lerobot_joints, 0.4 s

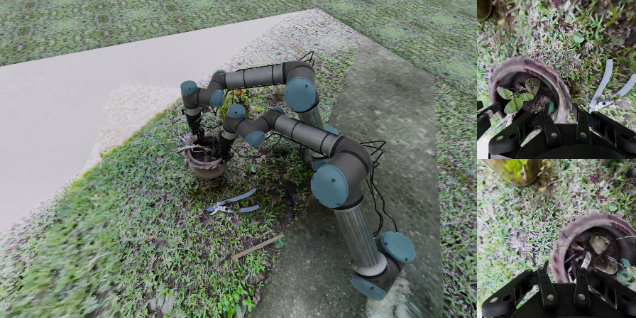R joints 66 -63 79 -106 -90 -49, 667 -462 184, 0 1 -100, -42 91 0, 54. L joints 30 -50 63 -113 -76 -82, 575 -285 183, 29 -3 -96, -39 91 -14, 54. Camera 645 492 1130, -13 -62 -78, -98 21 0
{"right_j1.pos": 65.5, "right_j2.pos": -62.9, "right_j3.pos": 78.8, "right_j4.pos": -106.1, "right_j5.pos": -89.8, "right_j6.pos": -49.4, "right_grip.pos": 61, "left_j1.pos": 30.4, "left_j2.pos": -50.0, "left_j3.pos": 63.1, "left_j4.pos": -113.2, "left_j5.pos": -76.2, "left_j6.pos": -82.3, "left_grip.pos": 61}

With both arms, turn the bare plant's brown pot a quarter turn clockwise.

{"right_j1.pos": 65.6, "right_j2.pos": -62.3, "right_j3.pos": 80.1, "right_j4.pos": -107.9, "right_j5.pos": -89.9, "right_j6.pos": -49.3, "right_grip.pos": 62, "left_j1.pos": 30.8, "left_j2.pos": -49.1, "left_j3.pos": 63.7, "left_j4.pos": -114.5, "left_j5.pos": -76.3, "left_j6.pos": -81.9, "left_grip.pos": 61}
